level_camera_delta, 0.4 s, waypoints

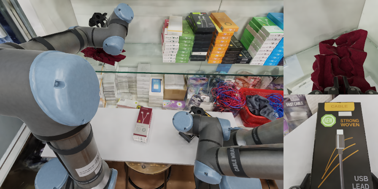R 263 750 403, 39 85 35, 66 0 -75, 88. L -252 455 743, -59 72 37, 53 0 85, 11. Camera 773, -1 75 66, 100 2 0

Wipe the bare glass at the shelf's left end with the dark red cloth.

R501500500500498500500 L498504504499498496490
